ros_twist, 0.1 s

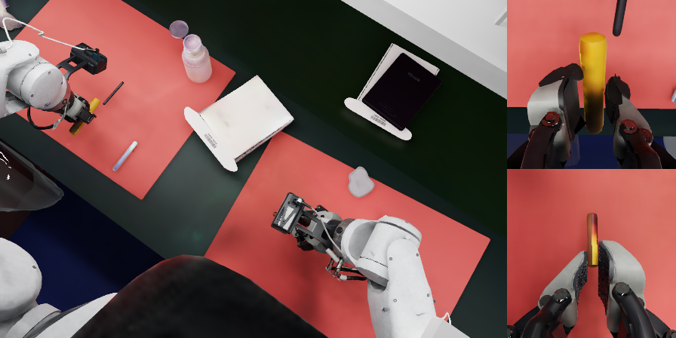R 342 15 69, -8 66 -75, 99 12 0, 8. L 276 516 61, 10 0 -99, 4 -100 1, 18. Camera 188 5 1029, 20 14 -97, 57 -82 0

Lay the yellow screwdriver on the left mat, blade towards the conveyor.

right_twist: {linear: {x: -0.001, y: 0.004, z: -0.138}, angular: {x: 0.01, y: -0.01, z: 0.12}}
right_gripper: {position: 0.000}
left_twist: {linear: {x: 0.004, y: 0.000, z: -0.123}, angular: {x: -0.03, y: -0.01, z: -0.03}}
left_gripper: {position: 0.000}
